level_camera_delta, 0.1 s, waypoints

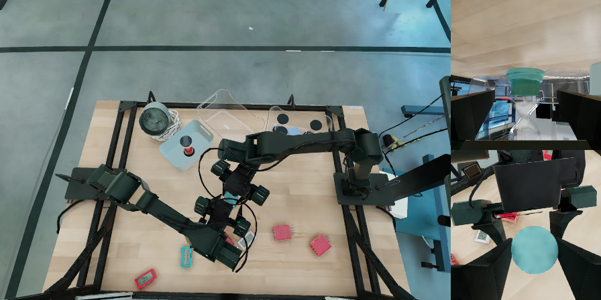R 25 771 185, -36 79 -50, -81 0 59, 46. L 23 839 182, 41 50 76, -88 1 47, 75. Camera 935, 1 91 41, 100 -1 0

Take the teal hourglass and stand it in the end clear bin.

R503490506500500501455 L495493491499500500501
